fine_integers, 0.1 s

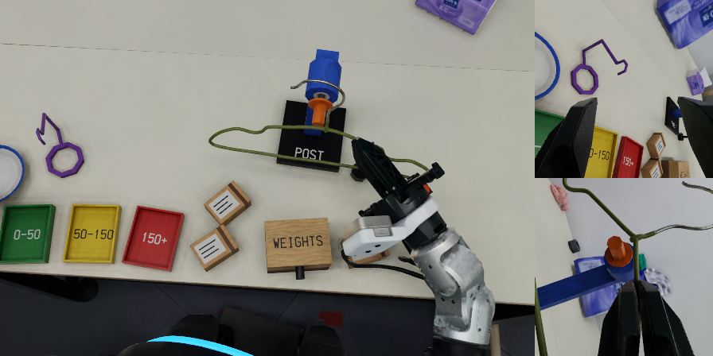R 335 -51 199, 60 77 20, 10 -32 94, 3. L 178 412 169, 89 -16 -43, 28 -55 79, 59. Camera 82 -9 712, 34 10 -94, 27 -96 0
33547,-5071,19854,8280,16189,21912,331,17759,41154,16862,20239,9471,11464,5914

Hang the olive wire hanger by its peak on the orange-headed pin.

33589,-4194,20640,7596,16375,22085,0,17766,41156,16864,20222,9459,11477,5964
